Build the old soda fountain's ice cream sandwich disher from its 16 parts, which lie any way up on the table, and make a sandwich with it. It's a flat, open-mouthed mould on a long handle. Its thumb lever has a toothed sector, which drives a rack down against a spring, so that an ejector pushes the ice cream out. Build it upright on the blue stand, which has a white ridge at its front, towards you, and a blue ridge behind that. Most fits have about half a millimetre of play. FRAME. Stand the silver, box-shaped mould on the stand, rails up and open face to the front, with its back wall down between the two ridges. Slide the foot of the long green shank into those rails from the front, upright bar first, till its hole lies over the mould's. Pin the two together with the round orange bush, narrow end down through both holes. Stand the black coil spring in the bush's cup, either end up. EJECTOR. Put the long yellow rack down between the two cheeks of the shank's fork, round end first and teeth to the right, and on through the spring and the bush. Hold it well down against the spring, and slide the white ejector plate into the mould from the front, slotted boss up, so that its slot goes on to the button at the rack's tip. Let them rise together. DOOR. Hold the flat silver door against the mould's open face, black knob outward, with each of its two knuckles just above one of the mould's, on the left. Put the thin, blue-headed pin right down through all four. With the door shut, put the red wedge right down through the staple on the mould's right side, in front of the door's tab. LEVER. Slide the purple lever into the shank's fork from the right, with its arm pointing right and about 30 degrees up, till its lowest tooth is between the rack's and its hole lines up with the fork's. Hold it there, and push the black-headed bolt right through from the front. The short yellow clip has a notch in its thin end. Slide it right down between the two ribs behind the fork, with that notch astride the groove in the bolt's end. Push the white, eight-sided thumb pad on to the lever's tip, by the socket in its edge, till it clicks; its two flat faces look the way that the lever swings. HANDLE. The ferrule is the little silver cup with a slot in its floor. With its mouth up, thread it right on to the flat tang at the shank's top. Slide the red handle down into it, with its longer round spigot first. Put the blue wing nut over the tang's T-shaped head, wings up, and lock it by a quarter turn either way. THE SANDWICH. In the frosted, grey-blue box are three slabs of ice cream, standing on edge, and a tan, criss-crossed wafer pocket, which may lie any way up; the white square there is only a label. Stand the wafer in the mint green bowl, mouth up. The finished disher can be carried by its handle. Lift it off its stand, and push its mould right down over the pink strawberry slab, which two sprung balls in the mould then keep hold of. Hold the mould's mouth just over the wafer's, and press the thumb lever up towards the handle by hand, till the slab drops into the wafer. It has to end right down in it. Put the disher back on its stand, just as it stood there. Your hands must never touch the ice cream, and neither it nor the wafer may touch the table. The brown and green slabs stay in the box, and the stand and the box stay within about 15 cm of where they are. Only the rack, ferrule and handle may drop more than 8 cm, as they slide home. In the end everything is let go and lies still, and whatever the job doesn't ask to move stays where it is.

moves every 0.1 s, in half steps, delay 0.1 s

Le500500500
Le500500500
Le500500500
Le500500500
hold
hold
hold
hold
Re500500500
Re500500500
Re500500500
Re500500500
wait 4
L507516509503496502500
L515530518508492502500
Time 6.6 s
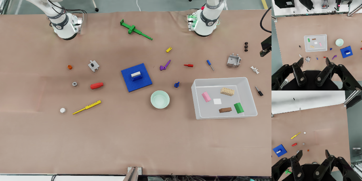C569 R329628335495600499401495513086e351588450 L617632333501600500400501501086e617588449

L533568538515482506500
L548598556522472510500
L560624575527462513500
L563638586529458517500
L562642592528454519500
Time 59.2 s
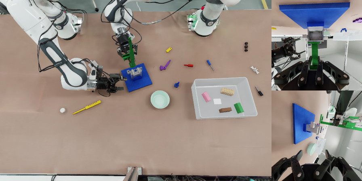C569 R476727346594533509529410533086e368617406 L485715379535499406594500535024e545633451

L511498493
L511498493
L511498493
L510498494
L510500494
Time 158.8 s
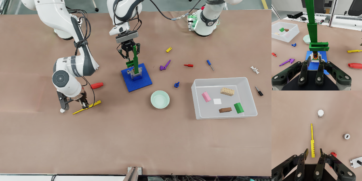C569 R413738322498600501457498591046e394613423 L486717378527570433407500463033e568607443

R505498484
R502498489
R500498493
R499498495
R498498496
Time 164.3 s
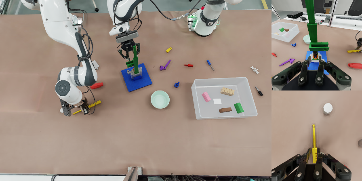C569 R410755317500600500457500590018e396623416 L486717378527570433407500463033e568607443

R499504502500500500482
R499504502500500500482
R499504502500500500482
R499504502
R499504502
R498502503
R498502503
R498502503
R498502503
R498502503
R498502503
R498502503
R498502503
R498502503
R498502503
R498502503
R498502503
R498502503
R498502503
R498502503
R498498503 L502498501499502497500
R498492503 L501496503500504493500
R500474507 L502490508496510484500
R503456511501502498490 L502484513494514475500
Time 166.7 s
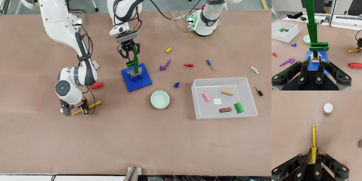C569 R410755317500600500456500590018e396622416 L486717378527569433407502464033e568607443

R516430532508504495490 L502478520491520467500
R529406554513508489490 L498474522488524461500
R548384591522514483490 L496470523485526459500
R561372617529518478490 L495470520486526457500
R570364641535522476490 L492472521485526454500
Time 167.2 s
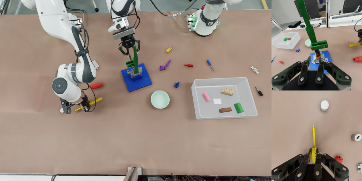C569 R416745325508599507459497591018e393615420 L488713382532560427405522476033e566607446

R575364653538522476490 L493476519484528451500
R577364657538520478490 L492474525481532442500
R576368659540518479490 L492470530477534433500
R577368657541516482490 L491460543473540417500
R575370656540514484490 L490452552466546404500
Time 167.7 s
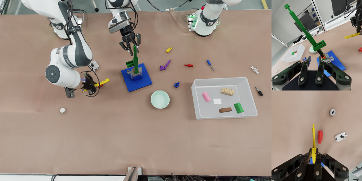C569 R432723350524593528465481592018e385602431 L490706387535540416416554491033e563609452

R575370653538510487490 L489444563459546392505
R572370654538508490490 L488440567454546385505
R572370654537506492490 L489434570446542382507
R570372653538504495490 L490430573442540382500
R566374648536502498490 L491428574432534386500
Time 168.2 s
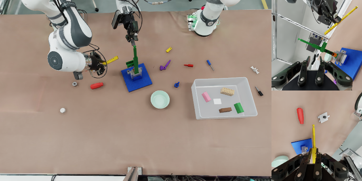C569 R448703376533582547464465586018e378595441 L490693400521494402471595488040e557612461

R564378644535500500490 L491424578426530389500
R556386630530498504490 L491426578423526402500
R550394620527498505490 L490432580423522410500
R539408599522498506490 L491442571430516429500
R530418583519498507490 L490450564438514443500
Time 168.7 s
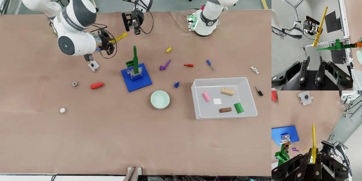C569 R461685399534571562460451578018e374591447 L490680412488449415527581448040e555614469

R519434562516498509490 L489462554452510460500
R512444547513500510490 L487470546461508472500
R506452534511500509490 L484478539472508481500
R503458527508502510490 L482482534478508487500
R498462522508502510490 L482486531482508492500
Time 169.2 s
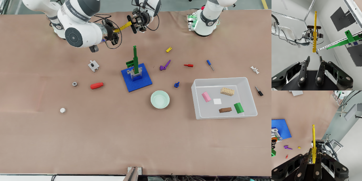C569 R466679407532568566459447574018e374591449 L491675417474436427539562432040e555614472

R498464520507502509490 L484488528485506494500
R495466516507502509490 L483492525489506496500
R495468513505502508490 L483492525490506497500
R493470512505502508490 L483494525489508498500
R493472512505502508490 L483494525491508499500
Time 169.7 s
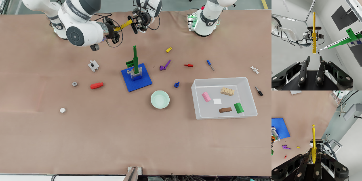C569 R466678408531568567459446574018e374591449 L491674417473435429540559430040e555614472

R493472512505502508490 L481494524491508499500
R491472511505502508490 L482494522491506499500
R491472511505502508490 L482494522491506499500
R492476509503502506490 L482496522492506498500
R493480508503502506490 L482496522492506498500
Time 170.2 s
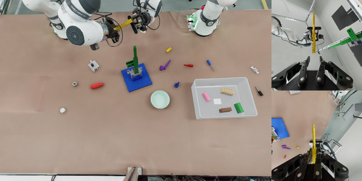C569 R466677409531567567459446573018e373590449 L491674417473435429540559430040e555614472

R493482508503502506490 L482496522492506498500
R491484507503502506490 L482496522492508498500
R492484505503502506490 L482496522492508498500
R492484505503502506490 L486496520494506499500
R492484505503502506490 L488498516494504499500
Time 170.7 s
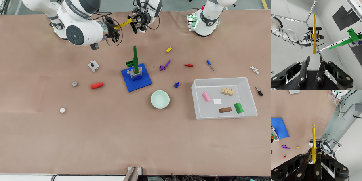C569 R466677409531567567459446573018e373590449 L490674418472434430540558429040e555614472

R492484505503502506490 L489498514493504500500
R492484505503502506490 L489498514493504500500
R494486503501502505490 L489498514494504499500
R495490501 L489500514496504500500
R493496500 L489500514496504500500
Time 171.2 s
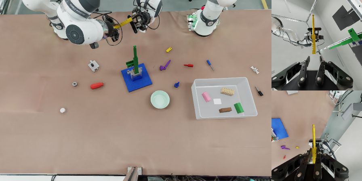C569 R466675410531566568461444573018e373590449 L490674418472434430540558429040e555614473

R493500500 L489500514496504500500
R493502500 L489500514496504500500
R493504500 L489500514496504500500
R494504499 L490500513496504500500
R494504499 L492500509
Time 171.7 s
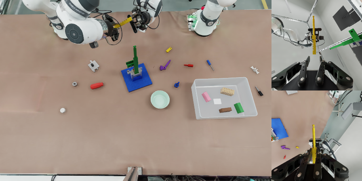C569 R466674410531566568461443573018e373590449 L490673420471433431539558428040e555614473

R494504499 L495502504
R494504499 L497502501
R494504499 L498502499
R494504499 L498502499
R496504500 L497504501
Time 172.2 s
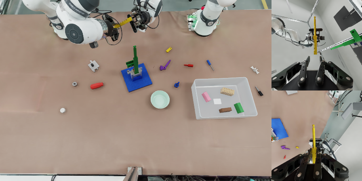C569 R466674410531566568461443573018e373590449 L489673420471433432538557427040e555614473

R496504500 L497502501
R496502500
hold
hold
hold
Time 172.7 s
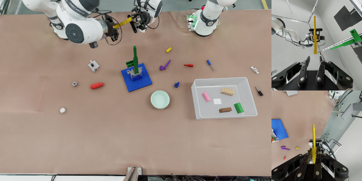C569 R465675410530567568461443573018e373590449 L489674420470433432538557427040e554614473

L489490487
L479480473
L471470462
L467464453
L474466454504498500500
L480466458507496500500
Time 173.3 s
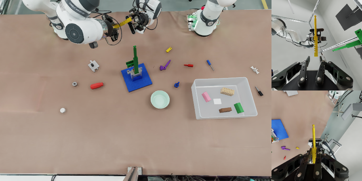C569 R465675409530567568461443573018e373590449 L485670416470430435538554425040e555614472

L487470462509498501500
L491472464509498501500
L492472465509498501500
L492472465507498500500
L495478469507498500500
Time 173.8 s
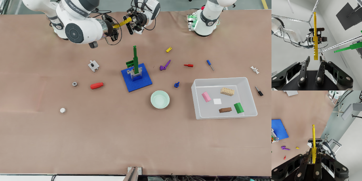C569 R465675410530567568461444573018e373590449 L483666413470430435538554425040e556612471

L496484475509498501500
L499490478509498501500
L498492483509498501500
L498492483507498500500
L498492483507498500500
L498492483507498500500
L498492483507500500500
L498492483509500501500
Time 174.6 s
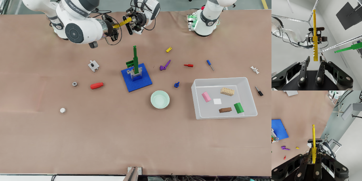C569 R465675410530567568461444573018e373590449 L483665412470431434538554425040e557611470

L500492484507500500500
L503492488507498500500
L502494489
L502496492
L502496492
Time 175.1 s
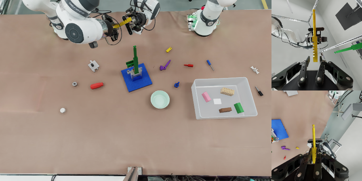C569 R465675410530567568461444573018e373590449 L482665411470431434539555426040e558611470

L502496492
L502496492
L502496492
L502494492
L504496493
L505498496
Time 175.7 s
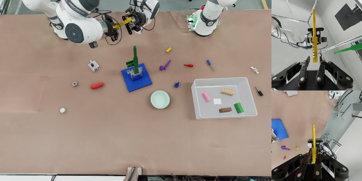C569 R465675410530567568461444573018e373590449 L482664410471433432539556427040e558610470

L505502499
L504504500
L504504500
L506504501
L506502501
L504502500
L504500500
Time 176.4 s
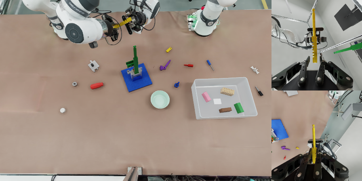C569 R465675410530567568461444573018e373590449 L482664410470433432539557427040e559609469

L504500500
L504500500
L504500500
L504500500e500500500
L504498500e500500500
L504498500e500500500
L503498502e500500500
L502498501
L502496501
L503496499
L503496499
L503496499
L502496501
L502496501
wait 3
L502498501499502502460
L502500501499502502460
L502500501499502502461
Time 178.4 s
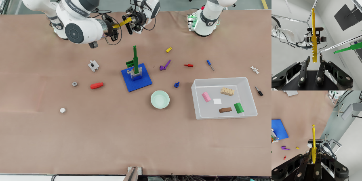C569 R465675410530567568461443573018e373590450 L482664410470433432539557428025e559609469

L502500501499502502475
L502500501499500502482
L502500501499500502483
L502500501499500502483
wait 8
R500500500500500500514
R500500500500500500512
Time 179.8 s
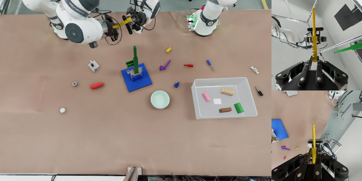C569 R465675410530567568461444573018e373590450 L482664410470433432539557427018e559609469

R500502500500500500512
R500502500500500500505 L501504498
L499508497
L499508497
L498506496
L497506498
L497506498
L497506498
L497506498
L497506498
L497506498
R498494492 L497506498
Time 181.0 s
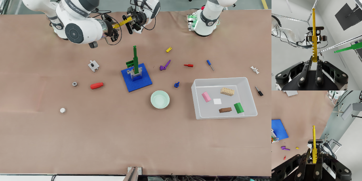C569 R465675410530567568461443573030e372590449 L483664410471432433538556427018e559609469

R495486485 L497504498
R493480480 L497502498
R492474474
R488464465
R484458456
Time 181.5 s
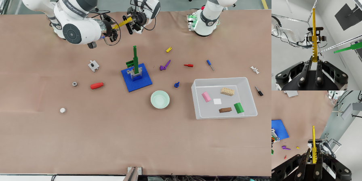C569 R464672407531567568461443573030e372590449 L483664410470432433539556427018e559609469

R481454449
R481454445
R489470456
R497488470
R504502481
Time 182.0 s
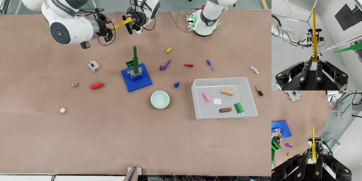C569 R460663401532566568461444573030e371590448 L482664410471433432538557427018e559609469

R508510486499498506500
R507510488499498506500
R507508488
R509506489
R509504489
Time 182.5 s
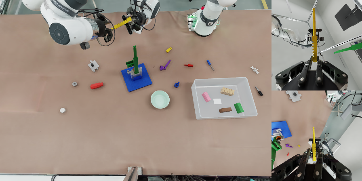C569 R460664401532566568461444573030e371590448 L482664410471433432538557427018e559609469

R509504489
R508504491
R507504492
R504504493
R503504495
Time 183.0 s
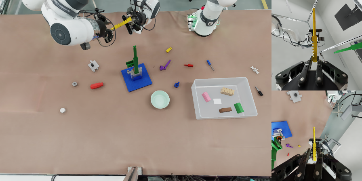C569 R460664400530567568461444573030e372591447 L483664410471433432539557427018e559609469

R502502497
hold
hold
hold
hold
R512498484502506501500
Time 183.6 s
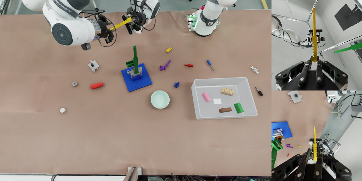C569 R461664400530567568461444573030e374591446 L483664410471433432539557427018e559609469

R522496471503512502500
R545496439508528507500
R567496414512542507500
R577506392518556506500
R578520379522564506500
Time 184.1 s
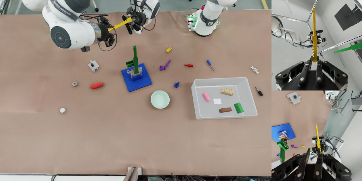C569 R466664390536567564478439576030e377594443 L483664410471433432539557427018e559610469

R566540381523566504500
R554550388523564504500
R544558405524558503500
R536558419523554500500
R532556433522548499500
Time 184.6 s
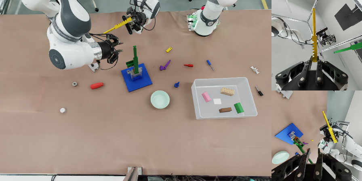C569 R474674372554563557510429570030e384599436 L483664410471433432539557427018e559610469

R528558440518544497500
R523558449518540497500
R521558452516538496500
R520558454516538496500
R520558454516536496500
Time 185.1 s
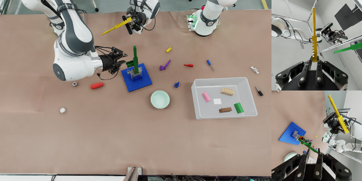C569 R478686364563559550525423559030e388604431 L483664410471433432539557427018e559610469

R522558455516534496500 L503494488501488494490
R522560455515534495500 L505488473503474490490
R524562456515534495500 L510476443510446478490
R525564457515532495500 L512462421516424470490
R524566459515532495500 L514452406525412461490
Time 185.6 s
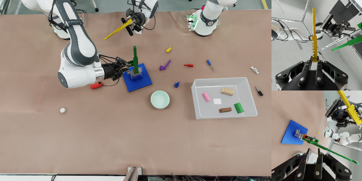C569 R482698358570556545534419548030e392609427 L484664404481437425559554439018e559609468

R525566457515532495500e506530466 L518446399533406459490
R527568453515532495500e505534464 L520450407541414457490
R530568453516532496500 L520456419547424460490
R529564450515530495500 L517468436547438463490
R528560452512528495500 L513474450546450465490
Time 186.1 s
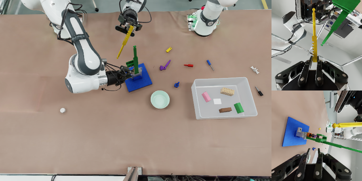C569 R486712354575553540540416536030e396615423 L487657387513457411591541494018e562606466

R526548455510524494500 L508482463544462468490
R523538460509522496500 L506484471544468473490
R520526463508520495500 L504486477542474476490
R517520463506520494500 L502484478541478478490
R512512468506518494500 L499482481541482478490
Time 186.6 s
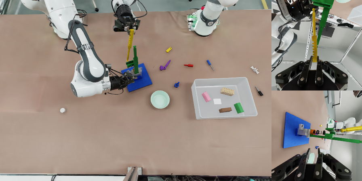C569 R489720351577551537543414529030e398620419 L488656382528478407595522524018e564605464

R508510470505516496500 L498482483543484479490
R507504472503514495500 L498482483539488481490
R506500474503514495500 L498482483535492484490
R505498475501514494500 L502488480529496487490
R504498474501514494500 L505494480520498489490
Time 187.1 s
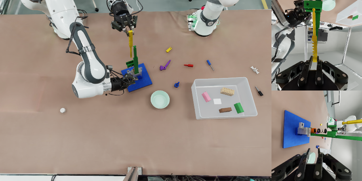C569 R490721350578551537543414528030e399622419 L486654379535496406594505535018e566604462

R503500476501514494500 L508496482513500494490
R503500476501512494500 L510498483508500495490
R504500477501512494500 L509496489506500497490
R503500479501512494500 L510494492
R503500479501512494500 L508494495
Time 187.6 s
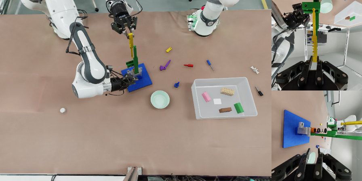C569 R490721350578551536543414528030e399622419 L487655376536499407593503536018e567603461

R502500478501512494500 L506492497
R503500476501512494500 L506492497
R503500476501512494500 L506492497
R503500479501512494500 L506490497
R503498479501512494500 L505490499
R503498479501512494500 L505490499
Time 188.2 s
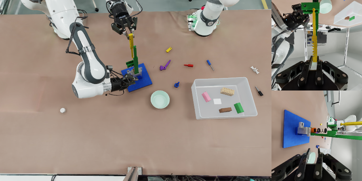C569 R490722350578551536543414528030e399622419 L487655375536500407593501536018e567603461

R503498479501512494500 L504492500
R502498478501512494500 L505494503
R502498478501512494500 L505496503
R499500481502510497500 L506496501
R500502484502510497500 L506496501
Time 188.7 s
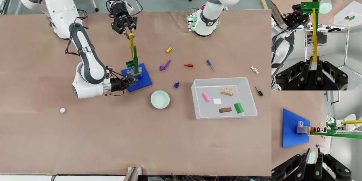C569 R490721349579550535543414526030e399622418 L487655376536501407593501536018e567603461

R503502488502508497500 L507496500
R503502488502508497500 L506496501
R503500488501508498500 L504498500
R501500487501508498500 L503500502
R501500487501508498500 L503502502
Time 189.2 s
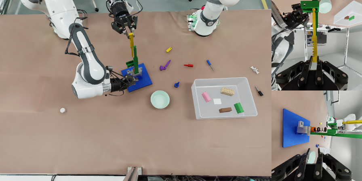C569 R490721349579550535543414526030e399622418 L487654375536501407593501536018e568602461

R501500487501508498500 L503504502
R501500487501508498500 L503504502
R501500487501508498500 L503502502
R502498489502508497500
R500498493
hold
